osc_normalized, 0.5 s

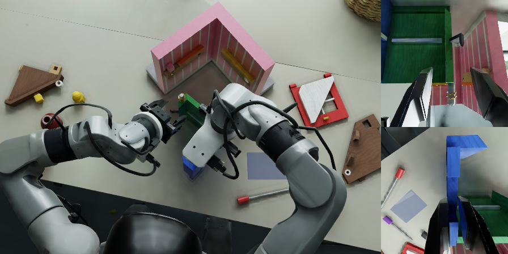R 256 -41 132, -22 12 -97, 48 88 0, 10. L 311 53 128, 64 -33 -70, 48 88 2, 44. Camera 77 -32 936, 25 5 -97, 20 -98 0

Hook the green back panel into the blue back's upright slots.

[0.000, 0.000, 0.000, 0.000, 0.000, 0.000, 1.00, 0.000, 0.004, 0.014, -0.001, -0.013, 0.000, -0.10]
